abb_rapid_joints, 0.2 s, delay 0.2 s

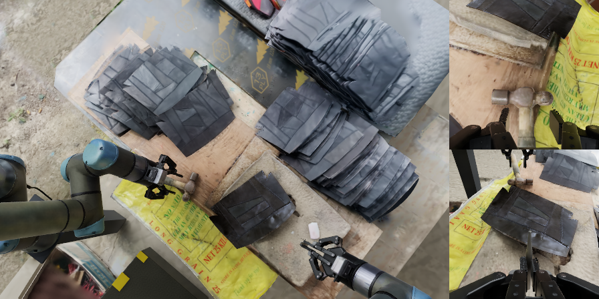R joints 54 -86 120 -94 -57 39, 431 -348 143, -1 69 -72, 99 9 7, 8. L joints 43 -77 143 -185 -105 -155, 366 86 61, 13 -52 -84, -97 -24 0, 52. Camera 377 -98 1136, 16 10 -98, 55 -84 0
T_ROB_R: MoveAbsJ [54.4,-86.5,119.9,-94.1,-56.6,38.9], vmax, fine, tool0;
T_ROB_R: g_MoveTo 7.5;
T_ROB_L: MoveAbsJ [43.1,-77.1,142.8,-185.5,-105.0,-154.5], vmax, fine, tool0;
T_ROB_L: g_MoveTo 52.1;

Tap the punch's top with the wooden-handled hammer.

T_ROB_R: g_MoveTo 0.0;
T_ROB_L: MoveAbsJ [43.1,-73.1,143.1,-189.5,-104.5,-154.8], vmax, fine, tool0;
T_ROB_L: g_MoveTo 51.9;
